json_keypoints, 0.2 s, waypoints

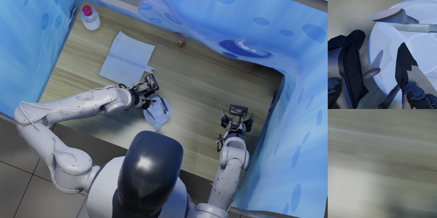R 456 -231 214, 81 15 -57, 18 -98 1, 121. L 397 126 149, 40 -49 -78, -67 -73 12, 23. Camera 48 -66 2041, 17 7 -98, 36 -93 0
{"right": {"points": [359.1, -248.2, 282.5, 443.6, -161.4, 214.1, 469.1, -299.7, 214.9]}, "left": {"points": [349.6, 184.9, 242.1, 382.6, 110.1, 151.6, 411.7, 141.7, 146.5]}}

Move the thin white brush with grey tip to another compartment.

{"left": {"points": [349.9, 184.9, 242.2, 381.7, 108.9, 151.9, 413.0, 142.8, 146.3]}}
